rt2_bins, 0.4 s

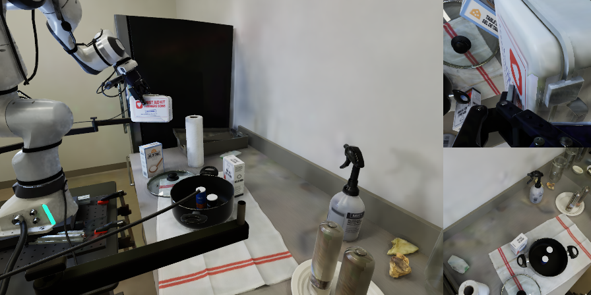R 389 375 369, 46 -6 -88, 47 86 19, 83. Camera 258 -797 564, 38 85 -36, 91 -41 0

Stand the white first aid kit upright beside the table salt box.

0 109 150 103 128 129 139 133
